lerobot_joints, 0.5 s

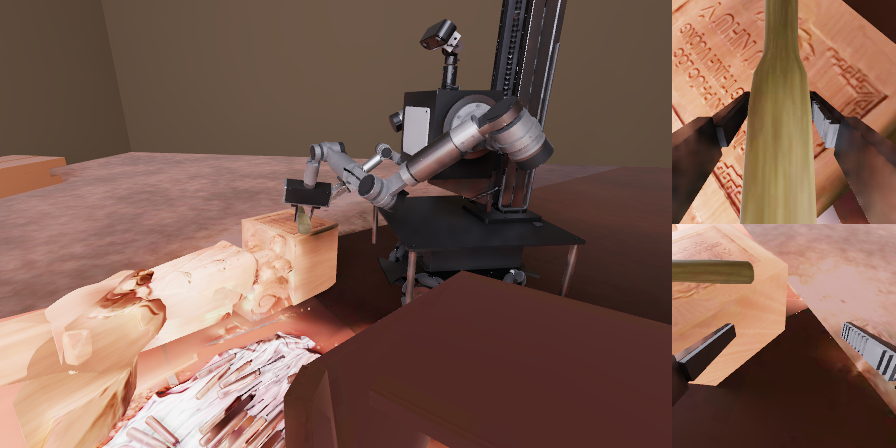R joints 65 -70 -69 -138 28 65 2, 317 -399 294, 79 0 -62, 0 -100 0, 92. L joints -135 -120 155 -57 -31 69 18, 433 -169 280, 15 -49 -86, -99 -4 -14, 45. Camera 436 1045 702, -10 -93 -34, -99 10 0
{"right_j1.pos": 65.0, "right_j2.pos": -69.6, "right_j3.pos": -68.7, "right_j4.pos": -138.0, "right_j5.pos": 28.2, "right_j6.pos": 64.5, "right_j7.pos": 2.0, "right_grip.pos": 100, "left_j1.pos": -134.7, "left_j2.pos": -119.9, "left_j3.pos": 155.5, "left_j4.pos": -57.0, "left_j5.pos": -31.2, "left_j6.pos": 69.4, "left_j7.pos": 18.0, "left_grip.pos": 48}

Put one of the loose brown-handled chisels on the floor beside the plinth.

{"right_j1.pos": 65.0, "right_j2.pos": -69.6, "right_j3.pos": -68.7, "right_j4.pos": -138.0, "right_j5.pos": 28.2, "right_j6.pos": 64.5, "right_j7.pos": 2.0, "right_grip.pos": 100, "left_j1.pos": -134.8, "left_j2.pos": -119.9, "left_j3.pos": 155.5, "left_j4.pos": -57.1, "left_j5.pos": -31.2, "left_j6.pos": 69.3, "left_j7.pos": 18.0, "left_grip.pos": 70}
